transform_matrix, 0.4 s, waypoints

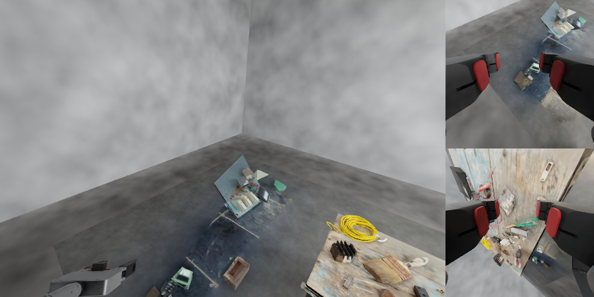R 205 -934 55, 56 -19 -81, -67 48 -57, 106. L 702 437 -8, 74 4 -67, 2 -100 -3, 106. Base. Camera 121 1 824, 92 -2 -40, 0 -100 3
right matrix: -0.497 -0.666 0.556 0.205 -0.857 0.477 -0.194 -0.934 -0.136 -0.573 -0.808 0.055; gripper: 0.106
left matrix: 0.674 0.024 0.738 0.702 -0.008 -0.999 0.039 0.437 0.739 -0.032 -0.673 -0.008; gripper: 0.106
base: 0.000 0.000 0.000

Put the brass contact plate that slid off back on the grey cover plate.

right matrix: -0.497 -0.665 0.557 0.198 -0.857 0.478 -0.194 -0.928 -0.137 -0.574 -0.808 0.057
left matrix: 0.674 0.023 0.739 0.702 -0.008 -0.999 0.039 0.437 0.739 -0.032 -0.673 -0.008
